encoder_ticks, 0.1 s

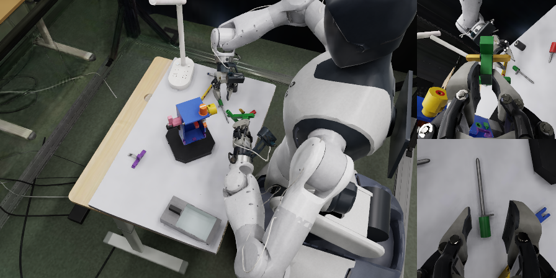R joints -8 -38 -21 -77 -99 -53 -49, 392 -178 58, -24 67 -71, 83 52 22, 38. L joints 69 -30 -15 -122 106 16 21, 255 4 197, 26 -97 5, -54 -19 -82, 13. Camera 110 743 1244, 19 -51 -84, -94 -35 0
1955,1619,1813,1170,920,1443,1489,38,2829,1712,1874,661,3258,2232,2292,13

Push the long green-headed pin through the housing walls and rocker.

2007,1578,1739,1221,887,1449,1436,39,2829,1712,1874,661,3258,2232,2292,0
